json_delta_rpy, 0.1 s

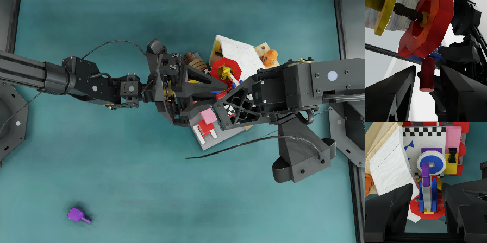R -4 -114 252, 19 4 -98, -42 91 -5, 30. L 15 -65 234, -3 -98 22, 46 18 87, 23. Camera -158 14 784, 21 -3 -98, 0 -100 3

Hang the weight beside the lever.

{"left": {"position": {"x": 0.4, "y": 1.6, "z": 0.0}, "grip": 0.39}}
